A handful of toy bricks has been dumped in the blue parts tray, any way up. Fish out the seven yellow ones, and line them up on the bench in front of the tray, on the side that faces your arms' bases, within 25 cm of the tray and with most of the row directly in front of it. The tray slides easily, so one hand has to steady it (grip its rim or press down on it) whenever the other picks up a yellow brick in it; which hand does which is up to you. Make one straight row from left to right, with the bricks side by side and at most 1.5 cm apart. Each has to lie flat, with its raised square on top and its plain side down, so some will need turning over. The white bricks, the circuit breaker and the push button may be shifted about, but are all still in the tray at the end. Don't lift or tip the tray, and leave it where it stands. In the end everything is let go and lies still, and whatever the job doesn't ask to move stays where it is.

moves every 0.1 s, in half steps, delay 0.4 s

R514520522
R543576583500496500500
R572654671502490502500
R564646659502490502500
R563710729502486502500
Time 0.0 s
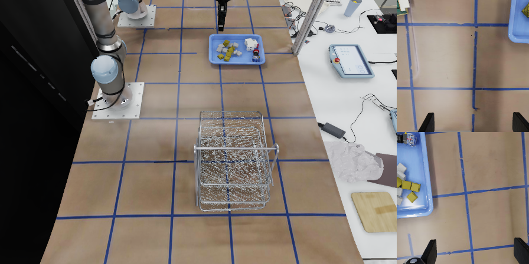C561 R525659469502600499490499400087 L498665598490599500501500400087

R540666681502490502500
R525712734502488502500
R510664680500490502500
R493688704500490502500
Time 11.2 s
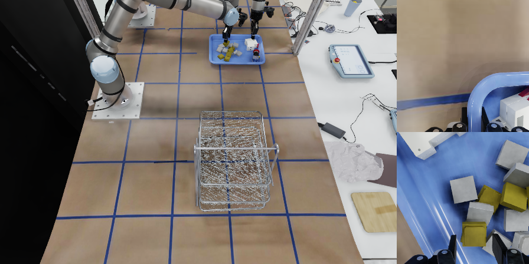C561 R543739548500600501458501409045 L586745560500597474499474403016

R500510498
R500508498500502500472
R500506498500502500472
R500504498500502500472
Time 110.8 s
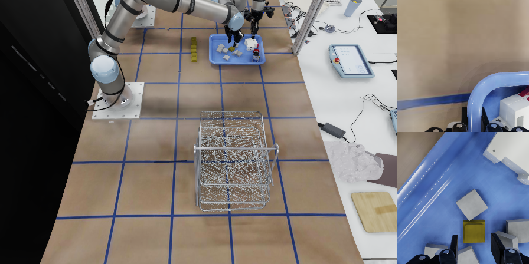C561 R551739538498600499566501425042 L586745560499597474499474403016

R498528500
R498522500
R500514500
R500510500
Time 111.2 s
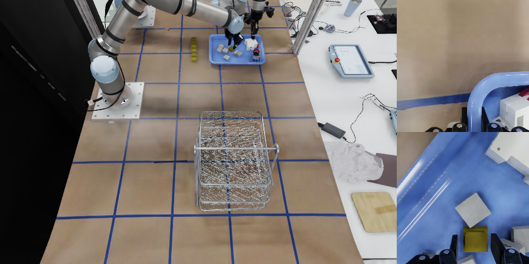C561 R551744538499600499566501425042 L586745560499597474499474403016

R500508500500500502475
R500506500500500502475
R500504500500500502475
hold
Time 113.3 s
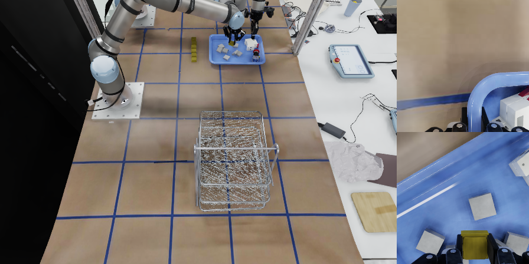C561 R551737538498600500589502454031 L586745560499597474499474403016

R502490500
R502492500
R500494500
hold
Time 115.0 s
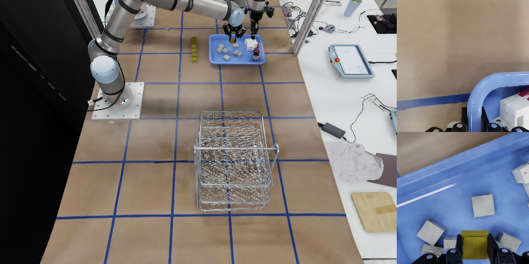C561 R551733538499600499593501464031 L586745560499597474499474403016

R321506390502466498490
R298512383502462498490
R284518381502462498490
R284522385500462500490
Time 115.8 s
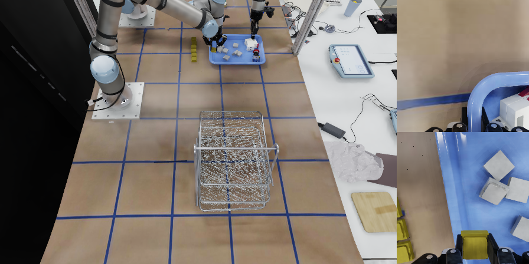C561 R522734521499600500599501484031 L586745560499597474499474403016

R450508475500492498490
R476502486
R490500492
R496500496
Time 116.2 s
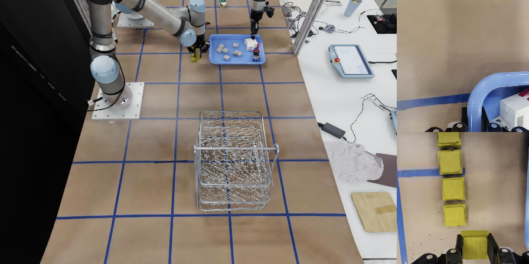C561 R497738508499600500600501498031 L586745560499597474499474403016

hold
hold
hold
hold
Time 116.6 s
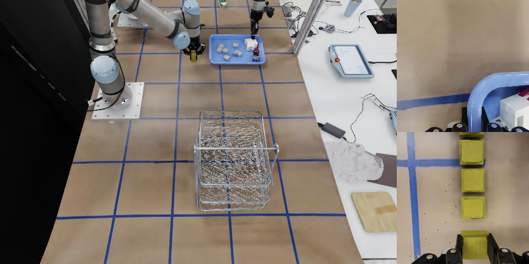C561 R492738506500600500600500501031 L586745560499597474499474403016

hold
R502510500 L500500500500500500519
R502520500 L500500500500500500519
R502532500 L500498500500500500519
R500542500 L500496500500500500519
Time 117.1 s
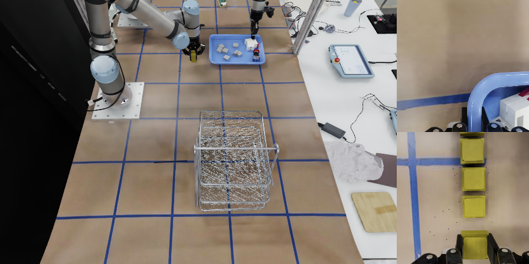C561 R492738506500600500600500501031 L586745560499597474499474403016

R498546500 L500488504500500500513
R498546500 L500478506
R498538500 L500468508
R498530500 L502460510
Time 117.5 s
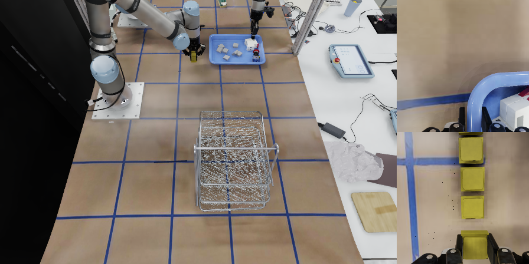C561 R492740506501600500600499501031 L586745560499597474499474403028

R498522500 L502458512
R498514500 L502456512
R498510500500500502529 L502456512500500500525
R498508500500500502529 L502456512500500500525
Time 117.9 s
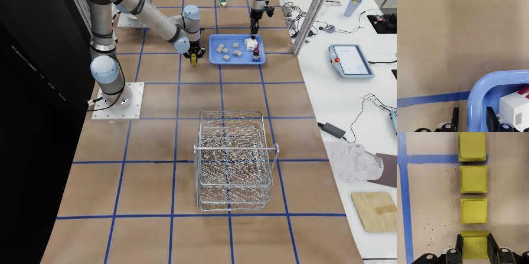C561 R492745506501600500600499501031 L586743560499597474499474403034

R498506500500500502529 L502456512500500500525
R498506500500500502529 L502456510500500498525
R498492500500500502521 L502456510500500498512
R498478500500500500506 L502454510
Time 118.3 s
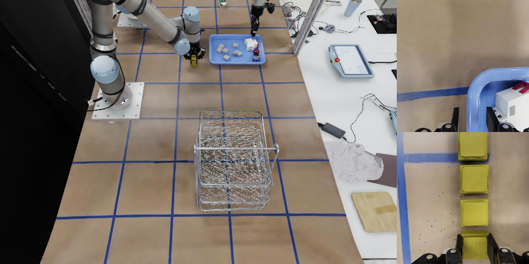C561 R492746506500600500600500501031 L586739561499597474499474403034

R500478500 L502464508
R502466502504500498500 L502464510
R502460502508500500500 L502464510
R502454502510500500500 L502462510
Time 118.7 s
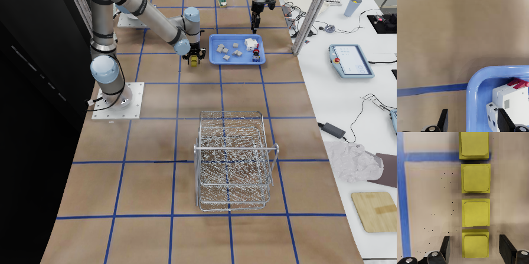C561 R492747506499600500600501501060 L586734563499597474499474403059

R502450502512500500500 L502458512
R502448502514500500500 L502458512
R502448502514500500500 L502456512
R502448502514500500500 L502456512
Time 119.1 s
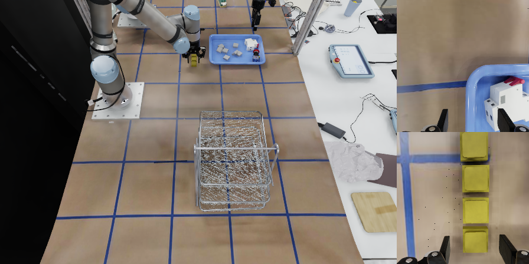C561 R492744506499600501600501501060 L586730564499597474499474403059

R500448502514500500500 L502456510
R500448502514500500500 L502456510
R500446502514500498500 L500456510
R498458500512500498500 L500464508
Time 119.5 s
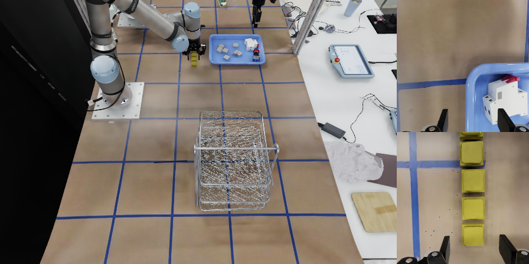C561 R492738506499600507600501501060 L586726565499597474499474403059

R498458500512500498500 L500464510
R498458500512500500500 L502464510
R498468500508500500500 L502470508
R500464500510500500500 L502468508
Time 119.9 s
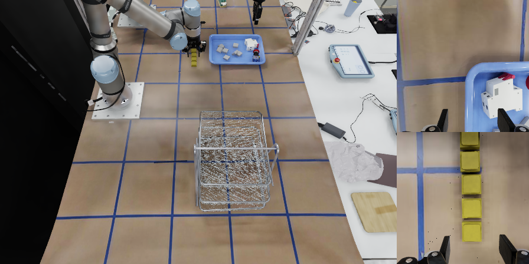C561 R492732506499599512600501501060 L586721566499597474499474403059

R500460502510500500500 L502466508
R502466502508500500500 L502472508
R502474502506500500500 L502478506
R502484500 L500486504
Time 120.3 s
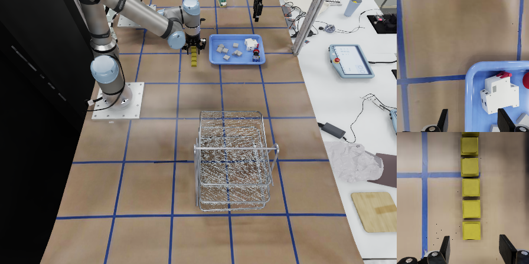C561 R492728506499599517600501501060 L586717567499597474499474403059

R502490500 L500490502
R502494500 L500494502
R502494500
R500496500
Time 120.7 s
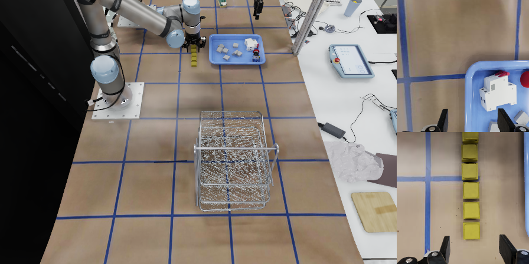C561 R492724506499598520600501501060 L586715568499597474499474403059

hold
hold
hold
hold
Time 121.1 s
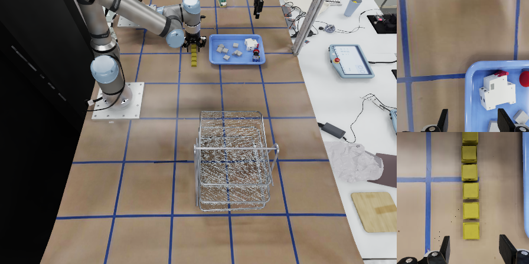C561 R492724506499598521600501501060 L586713568500597474499474403059

hold
hold
hold
hold
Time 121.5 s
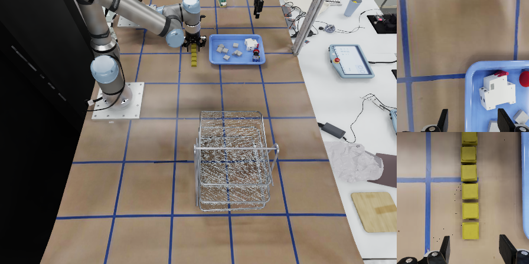C561 R492723506499598521600501501060 L586713568500597474498474403059

hold
hold
hold
hold
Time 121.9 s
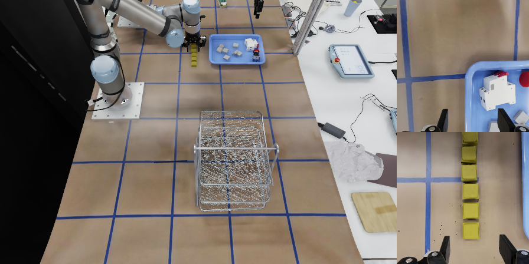C561 R492723506499598521600501501060 L586713568500597474498474403059

hold
hold
hold
hold
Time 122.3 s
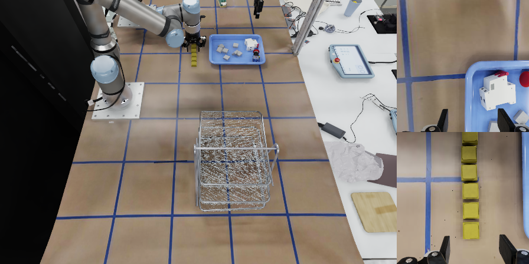C561 R492723506499598521600501501060 L586713568500597474498474403059

done
